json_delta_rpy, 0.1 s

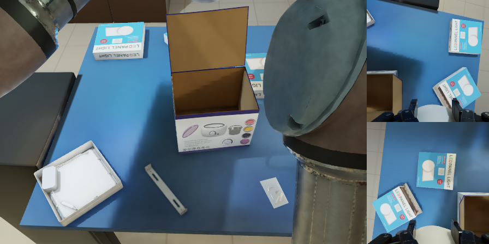R 715 -92 386, 14 2 -99, -98 -12 -14, 54. L 696 54 386, 19 3 -98, 97 13 19, 54. Camera -5 -11 700, 63 6 -78, 5 -100 -4

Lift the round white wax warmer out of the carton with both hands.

{"right": {"position": {"x": 0.3, "y": -0.3, "z": -14.5}}, "left": {"position": {"x": 0.2, "y": 0.1, "z": -14.4}, "grip": 0.61}}
